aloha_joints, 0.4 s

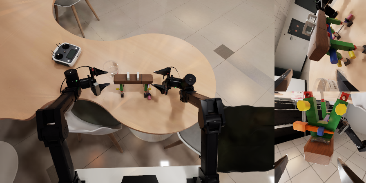R joints 4 139 88 64 -72 -171, 529 -103 136, 23 97 6, -97 23 0, 83. L joints 2 129 89 17 74 92, 538 170 136, 31 -94 -14, -39 0 -92, 75. Camera 48 6 877, 48 -1 -88, -3 -100 -1
[0.041, 2.244, 1.559, 0.299, 1.285, 1.605, 0.85, 0.068, 2.433, 1.542, 1.108, -1.255, -2.983, 0.94]

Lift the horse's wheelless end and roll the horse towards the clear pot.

[0.040, 2.253, 1.685, -0.056, 1.304, 1.189, 0.85, 0.068, 2.433, 1.542, 1.108, -1.255, -2.983, 0.95]
